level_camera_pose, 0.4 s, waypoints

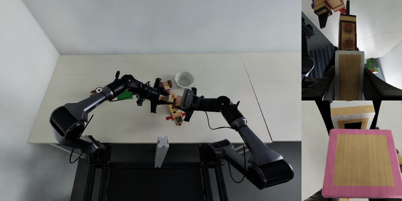R 134 702 367, -66 66 37, 30 -23 93, 31. L 78 664 370, 81 58 1, 16 -24 96, 31. Camera 934, 0 88 48, 100 0 0
R534676342434566537530477593031 L520666343581558501516476596031

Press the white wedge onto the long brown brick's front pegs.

R534676342434566537530477593000 L522667342583556500516477596000
